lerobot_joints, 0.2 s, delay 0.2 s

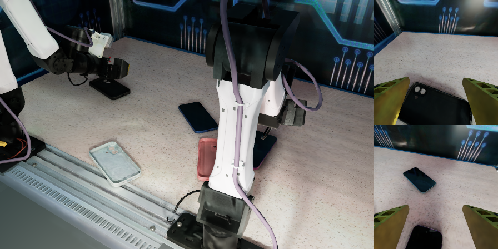R joints 5 91 30 33 -5 -7, 405 -256 76, 86 17 -48, 23 -97 7, 93. L joints -7 91 21 46 -9 -6, 382 285 71, 91 4 -41, 6 -100 4, 93. Camera -371 -460 556, 70 43 -57, 53 -85 1
{"right_j1.pos": 5.1, "right_j2.pos": 91.5, "right_j3.pos": 30.0, "right_j4.pos": 32.7, "right_j5.pos": -5.3, "right_j6.pos": -7.4, "right_grip.pos": 100, "left_j1.pos": -6.9, "left_j2.pos": 90.9, "left_j3.pos": 20.5, "left_j4.pos": 45.9, "left_j5.pos": -8.5, "left_j6.pos": -6.5, "left_grip.pos": 100}

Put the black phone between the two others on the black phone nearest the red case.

{"right_j1.pos": 6.1, "right_j2.pos": 106.3, "right_j3.pos": 65.2, "right_j4.pos": -6.8, "right_j5.pos": -18.5, "right_j6.pos": -27.2, "right_grip.pos": 100, "left_j1.pos": -6.9, "left_j2.pos": 90.9, "left_j3.pos": 20.5, "left_j4.pos": 45.9, "left_j5.pos": -8.5, "left_j6.pos": -6.5, "left_grip.pos": 100}
